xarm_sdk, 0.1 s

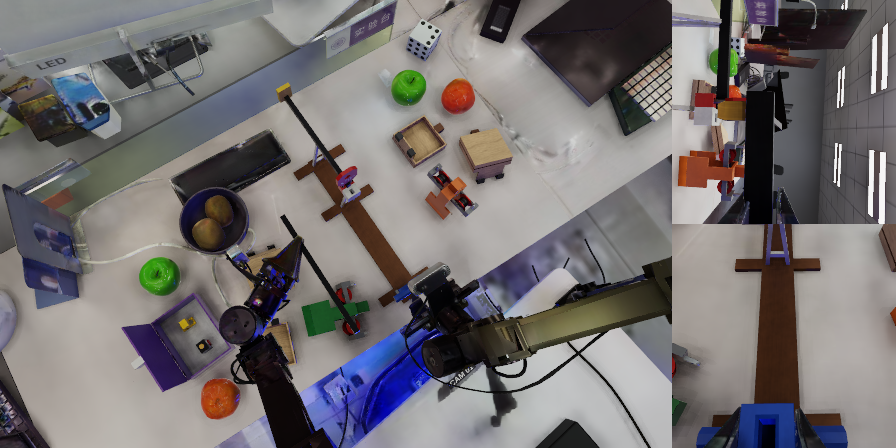R 252 -38 116, 78 -8 -63, -11 -99 0, 24. L 450 95 189, 38 -92 -3, 6 -1 100, 14. Camera 277 158 1062, 17 -16 -97, -63 -77 1
right.set_servo_cartesian([252.2, -37.9, 116.3, -180.0, -51.2, -6.1])
right.set_gripper_position(243)
left.set_servo_cartesian([450.2, 95.3, 189.5, 91.7, 3.2, 22.6])
left.set_gripper_position(141)

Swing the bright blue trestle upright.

right.set_servo_cartesian([247.7, -36.9, 113.3, -179.6, -51.0, -6.4])
right.set_gripper_position(182)
left.set_servo_cartesian([450.4, 95.4, 189.4, 91.7, 3.2, 22.6])
left.set_gripper_position(0)
